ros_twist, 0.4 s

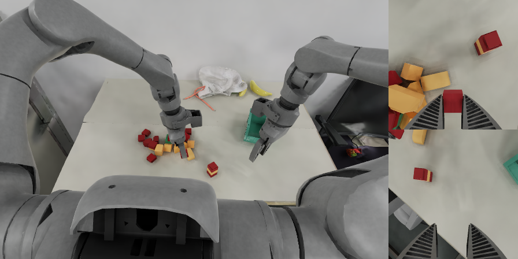R 405 -272 162, -6 14 -99, 66 -74 -14, 51. L 462 5 79, 1 -15 -99, -97 -24 3, 30. Camera -86 -37 821, 67 0 -74, 4 -100 3

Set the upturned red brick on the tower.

right_twist: {linear: {x: -0.011, y: 0.050, z: 0.003}, angular: {x: 0.25, y: 0.12, z: -0.11}}
right_gripper: {position: 0.052}
left_twist: {linear: {x: -0.012, y: 0.001, z: 0.020}, angular: {x: -0.26, y: -0.04, z: -0.03}}
left_gripper: {position: 0.000}
